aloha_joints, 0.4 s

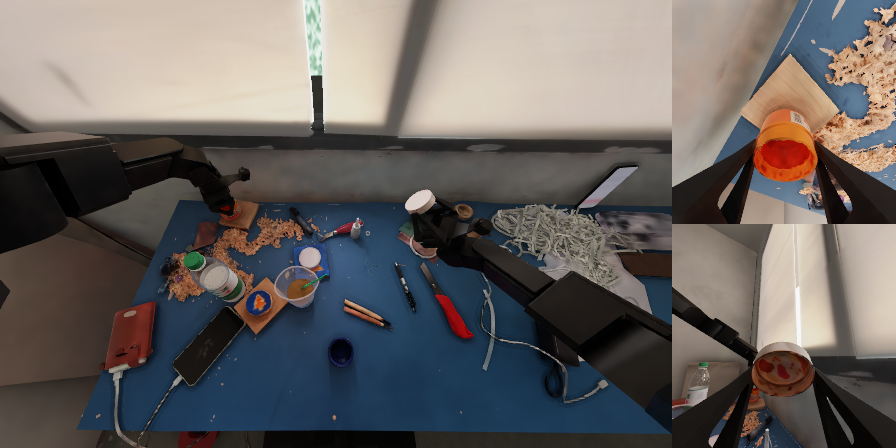R joints -15 37 42 -71 -21 35 -72, 494 -178 219, 39 68 63, 87 -50 1, 63. L joints 63 -38 -97 46 59 -41 -47, 607 354 65, 0 0 -100, -86 -51 0, 60. Torso joints 0. Base. Camera 216 24 614, 51 -2 -86, -1 -100 1
[1.106, -0.668, -1.693, 0.806, 1.031, -0.715, -0.816, 0.60, -0.254, 0.639, 0.728, -1.240, -0.372, 0.609, -1.249, 0.63, 0.000, 0.000, 0.000, 0.000]

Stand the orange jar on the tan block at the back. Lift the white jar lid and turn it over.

[1.095, -0.651, -1.687, 0.798, 1.025, -0.716, -0.813, 0.19, -0.254, 0.628, 0.727, -1.237, -0.369, 0.610, -1.249, 0.22, 0.000, 0.000, 0.000, 0.000]
